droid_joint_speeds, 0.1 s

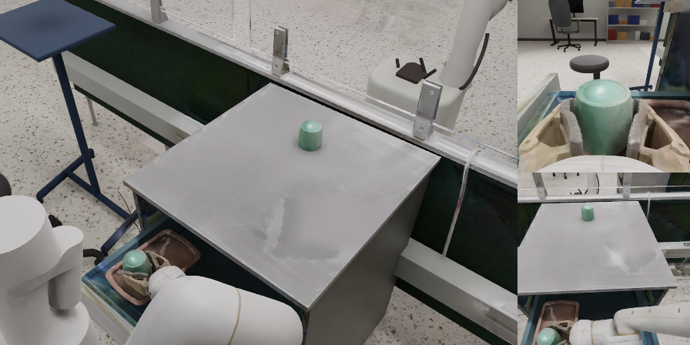R joints -22 30 68 131 113 39 -164, 287 180 -119, -2 99 -16, 100 3 1, 67. Camera -105 -574 914, 56 49 -67, 66 -75 0

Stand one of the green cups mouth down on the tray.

[0.00, 0.03, -0.03, 0.00, -0.02, 0.02, -0.03, 0.64]
